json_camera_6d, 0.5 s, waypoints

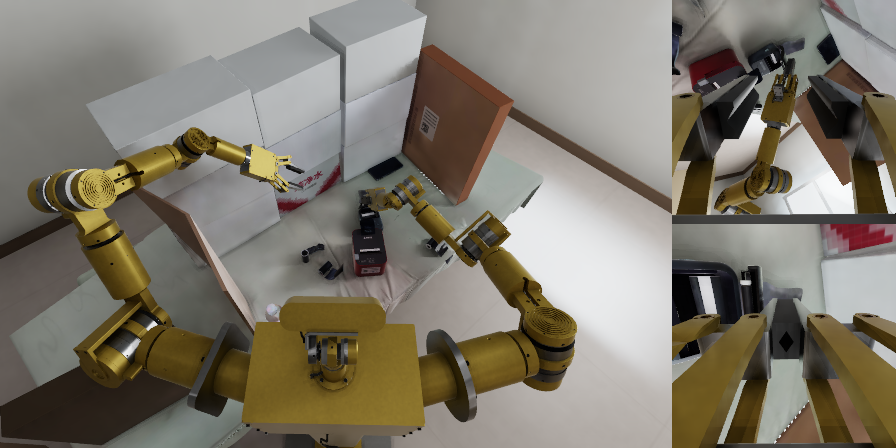R 130 -112 1470, -14 -11 98, -17 -98 -13, 0. L -119 -146 1150, 58 15 80, 7 -99 14, 44. Camera 1255, -1 -56 -83
{"right": {"position": [0.130, -0.112, 1.470], "rotation": [-0.976, 0.186, -0.116, -0.171, -0.976, -0.132], "gripper": 0.000}, "left": {"position": [-0.119, -0.146, 1.150], "rotation": [-0.812, 0.028, 0.583, 0.066, -0.988, 0.140], "gripper": 0.044}}

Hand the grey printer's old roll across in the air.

{"right": {"position": [0.139, -0.082, 1.455], "rotation": [-0.976, 0.184, -0.116, -0.171, -0.979, -0.110], "gripper": 0.000}, "left": {"position": [-0.119, -0.146, 1.150], "rotation": [-0.812, 0.028, 0.583, 0.066, -0.988, 0.140], "gripper": 0.045}}
